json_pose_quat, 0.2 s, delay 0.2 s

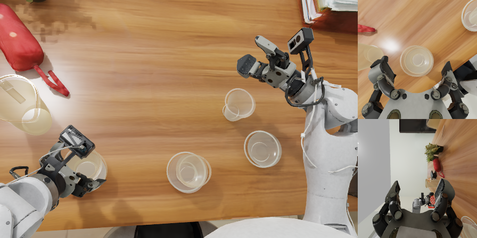R 505 -70 292, 58 81 0, 0 0 -100, 96. L 258 303 116, 49 -37 -79, -61 -79 -1, 120. Camera 149 206 864, 29 -18 -94, -1 -98 18
{"right": {"position": [0.505, -0.070, 0.292], "rotation": [0.675, -0.672, 0.215, -0.217], "gripper": 0.096}, "left": {"position": [0.258, 0.303, 0.116], "rotation": [0.102, 0.894, -0.308, 0.309], "gripper": 0.120}}

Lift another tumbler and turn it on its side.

{"right": {"position": [0.505, -0.070, 0.291], "gripper": 0.095}, "left": {"position": [0.259, 0.301, 0.087], "rotation": [0.103, 0.894, -0.307, 0.309], "gripper": 0.116}}
